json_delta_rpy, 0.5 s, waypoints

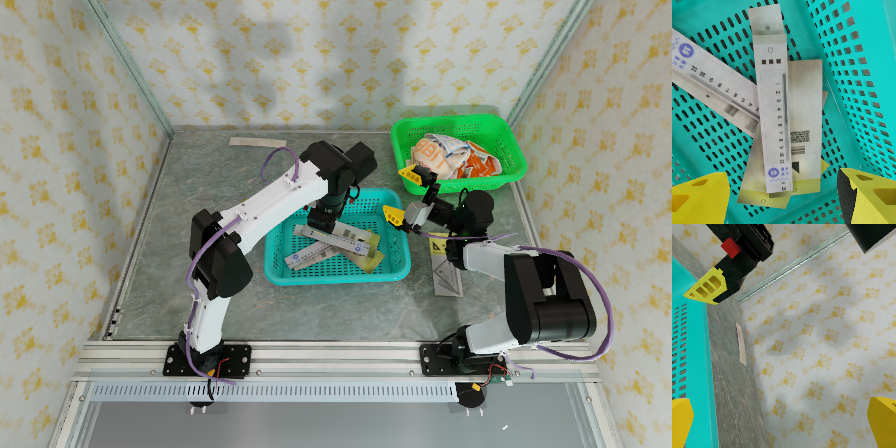R 340 -141 216, 48 88 5, 42 -28 86, 93. L 308 21 163, 21 9 -97, 92 -36 16, 53. Camera -112 3 855, 50 -1 -87, 0 -100 0

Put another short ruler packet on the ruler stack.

{"right": {"position": {"x": -0.1, "y": 0.0, "z": 0.0}}, "left": {"position": {"x": -3.3, "y": -34.3, "z": -110.3}, "rotation": {"roll": -13.5, "pitch": 11.7, "yaw": -3.0}, "grip": 0.53}}
